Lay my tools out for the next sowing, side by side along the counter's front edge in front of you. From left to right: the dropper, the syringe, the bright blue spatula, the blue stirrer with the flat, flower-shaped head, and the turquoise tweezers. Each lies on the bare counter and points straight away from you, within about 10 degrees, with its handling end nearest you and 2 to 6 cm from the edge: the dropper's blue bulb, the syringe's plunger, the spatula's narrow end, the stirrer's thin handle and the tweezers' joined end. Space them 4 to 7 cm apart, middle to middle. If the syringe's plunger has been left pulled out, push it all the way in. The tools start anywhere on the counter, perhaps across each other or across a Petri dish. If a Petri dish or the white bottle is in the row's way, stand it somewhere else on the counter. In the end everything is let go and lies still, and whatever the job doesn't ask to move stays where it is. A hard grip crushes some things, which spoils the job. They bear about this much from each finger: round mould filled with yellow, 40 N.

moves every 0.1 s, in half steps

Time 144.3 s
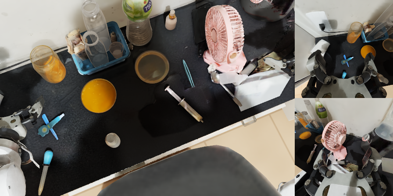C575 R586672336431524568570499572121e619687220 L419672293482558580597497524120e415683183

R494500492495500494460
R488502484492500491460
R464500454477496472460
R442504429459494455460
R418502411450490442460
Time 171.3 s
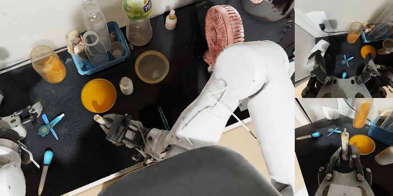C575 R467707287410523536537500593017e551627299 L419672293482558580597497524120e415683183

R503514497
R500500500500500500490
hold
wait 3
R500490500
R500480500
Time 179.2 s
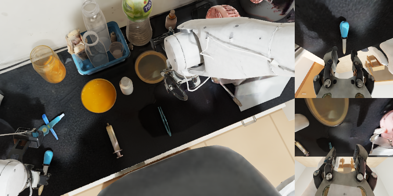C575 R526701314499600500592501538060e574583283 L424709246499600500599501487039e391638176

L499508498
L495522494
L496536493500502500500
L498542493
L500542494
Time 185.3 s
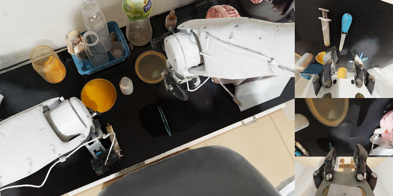C575 R526701314499600500592501538060e574583283 L456709276501600500423501436043e423590232

L450500521502420501500e494496492
L448502520500416500500e509488498
L441500524501416502500
L441500522499416502500
L441500522499418502500
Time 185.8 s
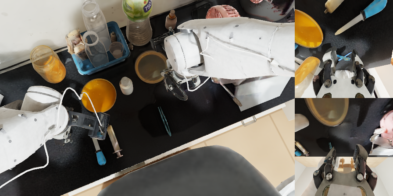C575 R526701314499600500592501538060e574583283 L443709281501600500491500400043e422589231

L443500525501418502500
L443502523501416502500
L444504521499418502500e485516500
L451506517499430502500e479522500
L463510514500442500500
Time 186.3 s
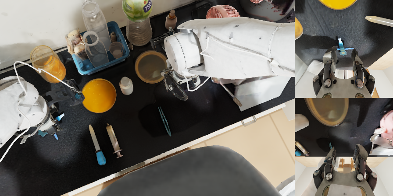C575 R526701314499600500592501538060e574583283 L430710286500600501559501420043e421591231

L479506508500468500500
L489504503500488500500
hold
hold
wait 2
L500506500501500498500
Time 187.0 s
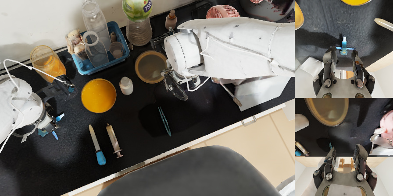C575 R526701314499600500592501538060e574583283 L428711287500600501567501426043e420592231

L501512502504502495500
L503512503504504495500
L504512501504502495500
L504512501506502493500
L504512501504504493500
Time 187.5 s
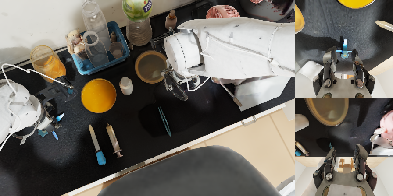C575 R526701314499600500592501538060e574583283 L429714288505600506565501424043e418594231

L504514499
L504514501503502497500
L501512502
L502512499
L502514501
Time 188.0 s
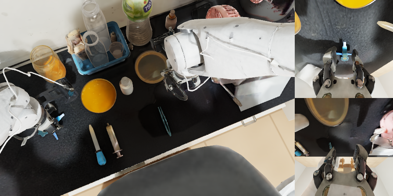C575 R526701314499600500592501538060e574583283 L429717288507600507565501424043e417596231

L502512501
L502508501
L500504500
L500500500500500500460
L502498501500500500460
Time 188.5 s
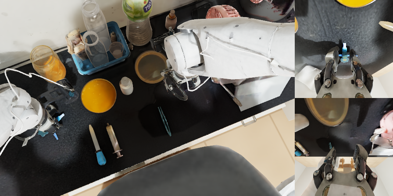C575 R526701314499600500592501538060e574583283 L429718288507600507565501424020e417597231

L502498501500500500470
L502500501500500500490
L500500500500500500491
L500500500500500500491
L500490500
